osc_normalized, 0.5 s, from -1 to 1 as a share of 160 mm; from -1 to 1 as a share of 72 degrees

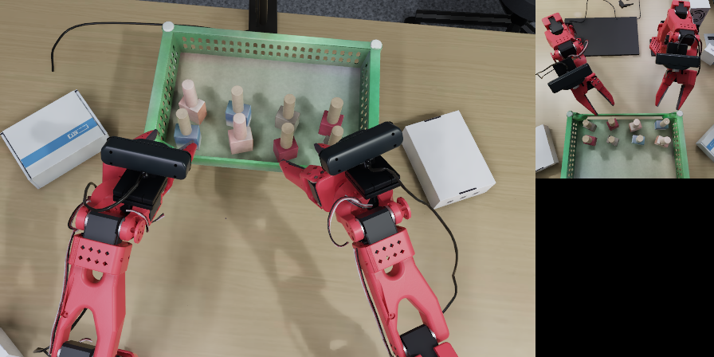R 284 -38 199, 72 36 -60, 50 -87 7, 42. L 284 138 214, 84 -14 -52, 20 98 7, 43. Camera 4 7 831, 36 1 -93, 6 -100 2

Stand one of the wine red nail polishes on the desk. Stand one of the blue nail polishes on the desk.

[-0.001, -0.003, -0.001, -0.002, 0.000, 0.005, 0.27, -0.002, -0.001, 0.021, -0.001, -0.007, -0.007, 0.26]
